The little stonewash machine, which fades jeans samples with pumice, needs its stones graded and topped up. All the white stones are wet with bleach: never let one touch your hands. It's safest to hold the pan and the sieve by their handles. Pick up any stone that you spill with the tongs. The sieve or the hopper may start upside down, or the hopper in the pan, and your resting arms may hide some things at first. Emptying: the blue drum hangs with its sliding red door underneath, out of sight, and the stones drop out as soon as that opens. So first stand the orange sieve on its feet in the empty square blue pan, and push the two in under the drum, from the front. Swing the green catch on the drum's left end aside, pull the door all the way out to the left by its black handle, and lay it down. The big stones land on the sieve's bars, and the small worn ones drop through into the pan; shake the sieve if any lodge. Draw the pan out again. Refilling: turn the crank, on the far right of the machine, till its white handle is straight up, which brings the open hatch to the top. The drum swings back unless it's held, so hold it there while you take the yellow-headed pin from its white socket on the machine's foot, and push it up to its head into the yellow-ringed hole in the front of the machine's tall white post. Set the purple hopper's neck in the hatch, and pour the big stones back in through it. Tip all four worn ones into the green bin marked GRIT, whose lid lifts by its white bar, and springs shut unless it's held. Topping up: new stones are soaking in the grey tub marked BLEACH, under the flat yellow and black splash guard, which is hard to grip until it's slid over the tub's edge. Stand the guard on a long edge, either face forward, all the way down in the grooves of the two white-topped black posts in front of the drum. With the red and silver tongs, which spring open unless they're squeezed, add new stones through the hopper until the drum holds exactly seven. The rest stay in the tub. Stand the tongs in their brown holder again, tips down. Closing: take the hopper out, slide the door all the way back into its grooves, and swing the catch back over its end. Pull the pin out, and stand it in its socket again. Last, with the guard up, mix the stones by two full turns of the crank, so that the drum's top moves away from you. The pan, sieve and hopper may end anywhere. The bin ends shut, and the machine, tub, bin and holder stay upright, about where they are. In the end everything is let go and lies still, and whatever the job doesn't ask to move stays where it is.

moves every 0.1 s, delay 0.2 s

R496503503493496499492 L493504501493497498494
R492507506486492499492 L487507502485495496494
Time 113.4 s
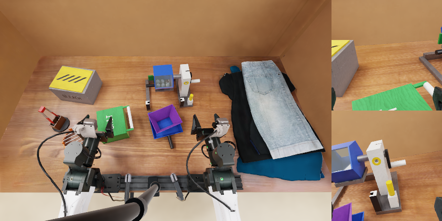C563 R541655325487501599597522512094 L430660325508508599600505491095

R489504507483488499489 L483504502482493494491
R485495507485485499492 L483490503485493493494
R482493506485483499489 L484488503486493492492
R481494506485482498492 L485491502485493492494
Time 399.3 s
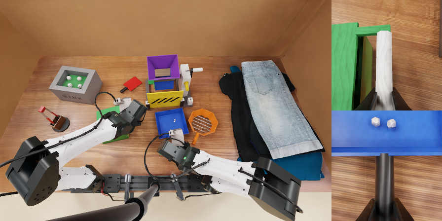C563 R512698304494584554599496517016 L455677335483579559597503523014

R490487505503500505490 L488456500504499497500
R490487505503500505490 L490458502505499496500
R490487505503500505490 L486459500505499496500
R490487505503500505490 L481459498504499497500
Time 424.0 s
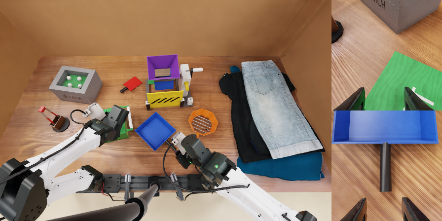C563 R512686296458580543571500570033 L420674329441558557570503571043

R500496500 L462496493503487510505
R500496501 L458499492502486510505
R500496500 L461501491501487510500
R499496500 L461504488498488510505
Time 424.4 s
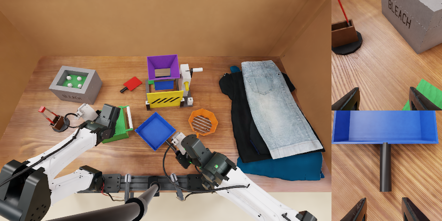C563 R512686296458580543571500570033 L408674329429550550557499582051

R499496500 L460506487497487510505
R500496500 L462506486496488510500
R500496500 L462508485495487510505
R499496500 L462509484495487510505
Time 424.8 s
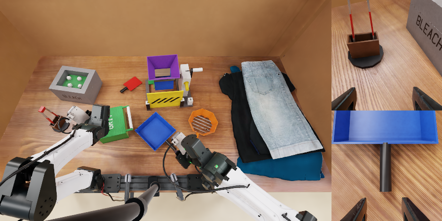C563 R512686296458580543571500570033 L395676328419543540544499590055

R499496500 L463510483494487509500
R500496500 L470504492494492507500
R500496501 L477498501495497505500
R500496501 L482495506496500503500
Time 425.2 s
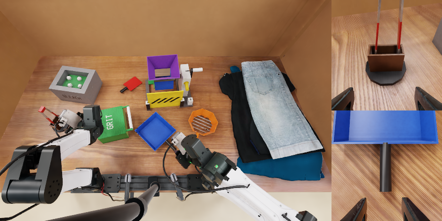C563 R512686296458580543571500570033 L383679325411536528530499595059

R499496500 L489498504495501502500
R499496500 L492498506495502501500
R499496500 L493497508497502501500
R500496500 L492495509
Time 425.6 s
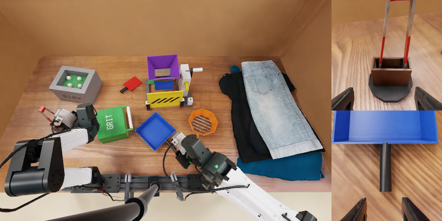C563 R512686296458580543571500570033 L379679327410534526528500596059

R500496501 L492495510499502500500
R500496500 L492493511
R499496500 L492492513501502500500
R499496500 L492491514
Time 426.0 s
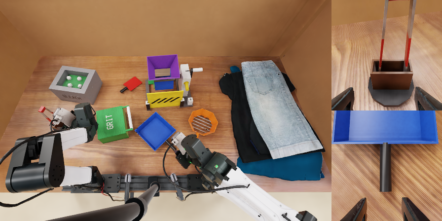C563 R512686296458580543571500570033 L377679327410534526528501596059

R500496500 L494491512
R500496501 L496492509
R499496500 L497492508
R499496500 L498492508
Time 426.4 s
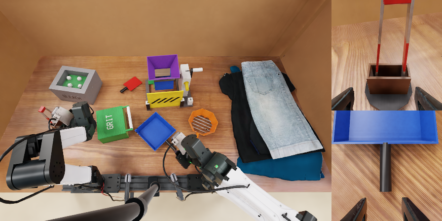C563 R512686296458580543571500570033 L375679329410534527528500596059

R500496500 L498492508
R500496501 L498492508
R500496500 L498492508
R499496500 L498492508
R499496500 L498492508
R500496500 L498494506
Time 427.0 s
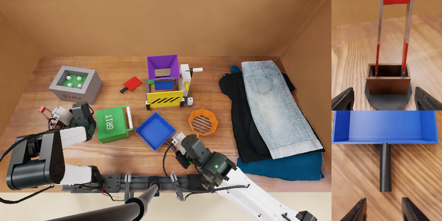C563 R512686296458580543571500570033 L375679329410534527529500596059

R500496500 L499496503
R499496500 L499498501
R499496500 L499498501
R500496500 L499498501
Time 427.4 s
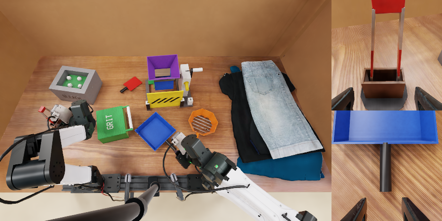C563 R512686296458580543571500570033 L375677331410534528530500596059

R500496501 L499498501
R500496501 L499498500
R499496500
R499496500
R499496500
R500496500
R500496501
R500496501
R499496500
R499496500
R499496501
R500496501 L489501504
R500496501 L479504506501500498500
R499496500 L482507506
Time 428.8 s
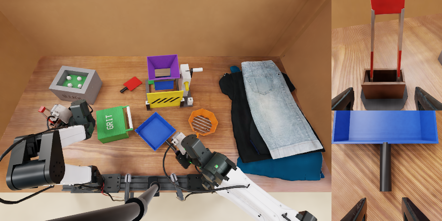C563 R512686296458580543571500570033 L374677331410533528529498596059

R499496500 L485513507496503497500
R499496500 L487512509497503498500
R500496501 L486511508497503498500
R500496501 L490511507497503498500
